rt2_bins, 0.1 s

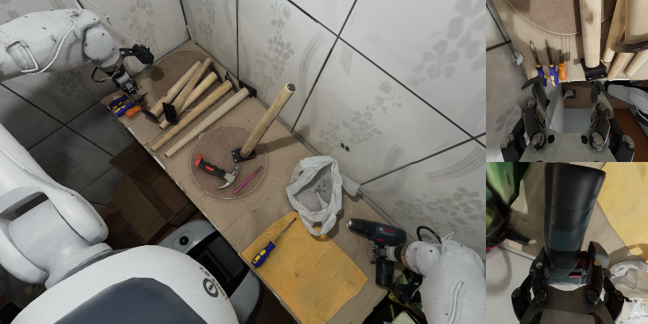R 515 -321 33, -3 3 -100, -69 73 4, 72. L 273 635 131, 0 0 -100, 0 -100 0, 79. Camera 232 30 840, 20 21 -96, 73 -69 0

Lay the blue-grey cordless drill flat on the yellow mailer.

0 127 128 128 128 128 128 190 128 128 128 128 128 128 86
